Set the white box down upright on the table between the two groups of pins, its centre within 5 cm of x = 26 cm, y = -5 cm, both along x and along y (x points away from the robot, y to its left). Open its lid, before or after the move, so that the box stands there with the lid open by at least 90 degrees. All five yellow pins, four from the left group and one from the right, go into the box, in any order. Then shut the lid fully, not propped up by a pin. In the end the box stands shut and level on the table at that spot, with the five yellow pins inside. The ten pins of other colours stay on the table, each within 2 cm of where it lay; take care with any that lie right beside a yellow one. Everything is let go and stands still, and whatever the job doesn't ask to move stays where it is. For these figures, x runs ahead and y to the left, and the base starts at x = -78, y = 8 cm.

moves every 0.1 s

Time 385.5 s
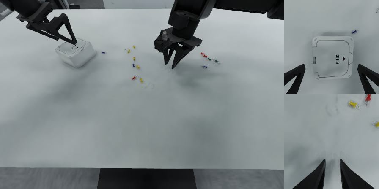C559 R524567318486598485429501570026e596505304 L435556337526595515586485451099e378498266

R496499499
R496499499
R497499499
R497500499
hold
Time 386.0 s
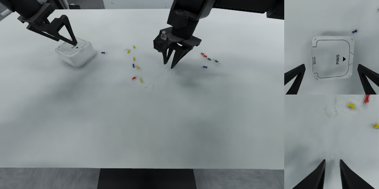C559 R523567318486598486429500570026e596505305 L435556337526596515586485451099e378498266

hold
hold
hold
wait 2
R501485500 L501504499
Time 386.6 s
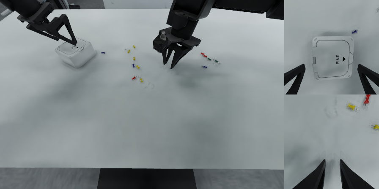C559 R523567318485598485428500570026e596504305 L435556337526595515586485451099e378498266

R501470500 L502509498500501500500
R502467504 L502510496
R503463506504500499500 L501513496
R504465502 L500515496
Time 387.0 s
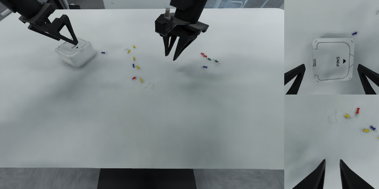C559 R523556316485597483428500569026e596496303 L435557338526595517586485451099e378498266

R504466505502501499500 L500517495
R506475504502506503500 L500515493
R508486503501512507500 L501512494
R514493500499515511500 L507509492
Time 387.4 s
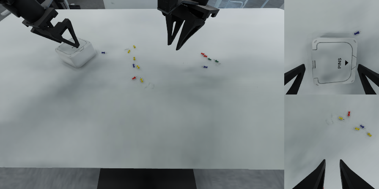C559 R523547317478597487435495575026e599490299 L435559338526595517586485451099e378499267

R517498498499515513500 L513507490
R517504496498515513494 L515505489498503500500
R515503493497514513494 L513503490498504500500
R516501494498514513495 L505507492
